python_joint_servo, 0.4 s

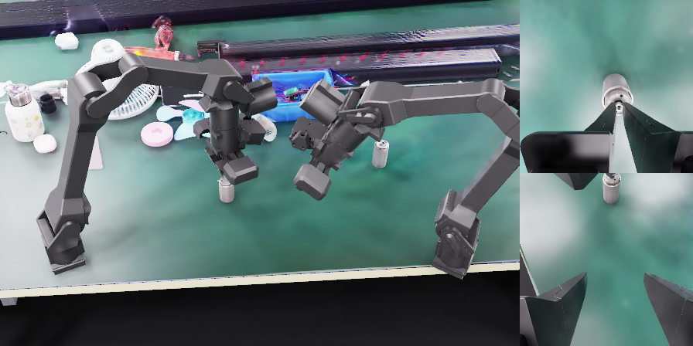R joints 10 73 52 -40 0 1, 111 -92 128, 18 45 -88, 93 -37 0, 53. L joints 4 111 85 -65 0 1, 175 74 70, -1 2 -100, -87 -48 -1, 5. Camera -828 -13 1036, 72 1 -69, 1 -100 0
right.servo_j([0.171, 1.272, 0.911, -0.703, 0.005, 0.009])
right.gripper.move(0.053)
left.servo_j([0.069, 1.934, 1.478, -1.139, -0.001, 0.011])
left.gripper.move(0.005)

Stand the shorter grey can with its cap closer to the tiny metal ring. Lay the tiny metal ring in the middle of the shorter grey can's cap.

left.servo_j([0.069, 1.934, 1.475, -1.136, -0.001, 0.011])
left.gripper.move(0.020)
